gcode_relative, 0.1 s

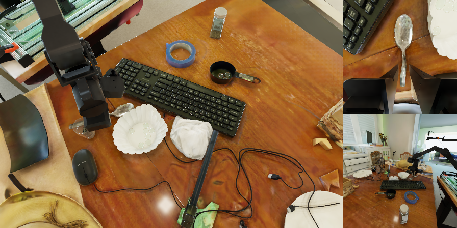R 415 -182 53, -3 -4 -100, 85 -52 -1, 21. Camera 777 -260 621, -31 33 -89, 74 67 -1

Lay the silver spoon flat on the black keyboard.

G91 G1 X1.5 Y0.1 Z-5.3 A-0.4 B0.0 C0.2 S20.7
